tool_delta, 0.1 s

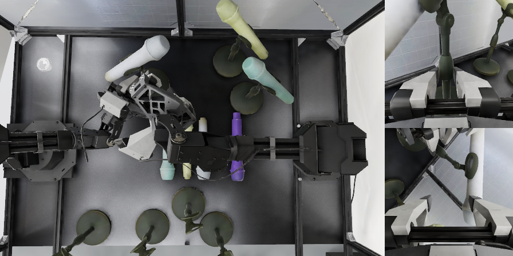R -71 603 152, -23 67 71, -66 -64 39, 64. L -126 751 213, 49 15 86, 87 -1 -49, 24. Camera 927, 1 100 8, 100 -1 0

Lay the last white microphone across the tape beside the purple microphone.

R501496520502498499501 L481518507510502498476
